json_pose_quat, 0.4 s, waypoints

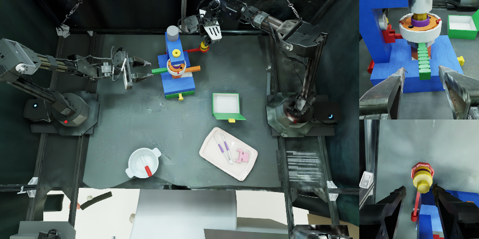R 318 -95 102, -6 19 -98, -95 -32 0, 41. L 153 138 129, 19 -95 -25, -98 -20 -1, 41. Camera -300 20 983, 27 -1 -96, 1 -100 1
{"right": {"position": [0.318, -0.095, 0.102], "rotation": [0.059, -0.808, 0.581, 0.080], "gripper": 0.041}, "left": {"position": [0.153, 0.138, 0.129], "rotation": [0.384, 0.611, -0.503, 0.476], "gripper": 0.041}}

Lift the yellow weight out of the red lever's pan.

{"right": {"position": [0.313, -0.097, 0.098], "rotation": [0.051, -0.813, 0.574, 0.082], "gripper": 0.042}, "left": {"rotation": [0.384, 0.610, -0.503, 0.476], "gripper": 0.040}}
